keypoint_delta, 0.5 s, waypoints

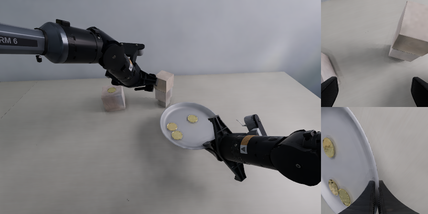R 133 376 230, -34 76 55, 39 65 -66, 3. L -79 297 418, 17 81 56, 95 0 -30, 87. Camera 443, -1 69 72, 100 2 0

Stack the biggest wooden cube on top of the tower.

R500500500502503497498497503 L444524480457500549429493470
